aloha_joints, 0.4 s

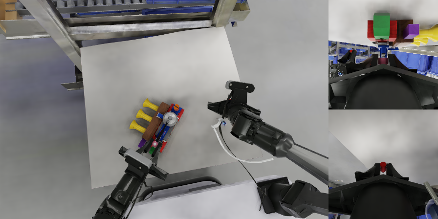R joints 34 92 -57 -37 48 79, 330 -182 59, 49 -21 -84, 35 94 -3, 12. L joints -40 71 -12 2 -31 -2, 238 95 78, 70 -61 -38, 65 76 -2, 18. Camera 161 84 750, 27 -6 -96, -19 -98 1
[-0.697, 1.234, -0.214, 0.027, -0.538, -0.043, 0.21, 0.601, 1.602, -0.990, -0.651, 0.843, 1.378, 0.14]

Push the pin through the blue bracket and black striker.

[-0.697, 1.234, -0.214, 0.027, -0.538, -0.043, 0.00, 0.693, 1.542, -1.020, -0.496, 0.771, 1.036, 0.00]
